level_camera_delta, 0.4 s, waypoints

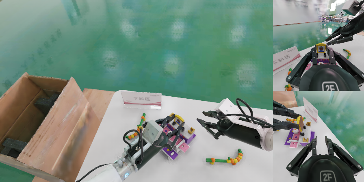R 197 594 336, -46 60 65, 73 -16 66, 34. L 92 564 310, 74 16 66, 66 1 -75, 39. Camera 719, -9 76 64, 99 12 0

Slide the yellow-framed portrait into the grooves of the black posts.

R500500500500500500501 L500507500499501500481
